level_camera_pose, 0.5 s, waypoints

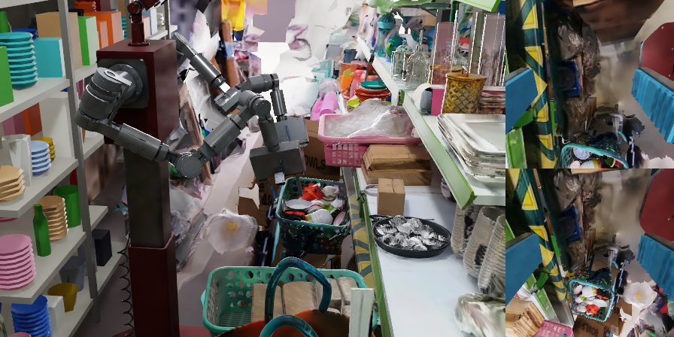R 102 674 1627, 26 94 22, -96 24 12, 74. L 131 670 1827, 20 94 -28, -96 24 12, 74. Base. Camera 792, 0 34 94, 100 0 0
R526668657526594522404524512074 L533668707520594472404524512074 B500500500

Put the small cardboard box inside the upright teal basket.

B510504500
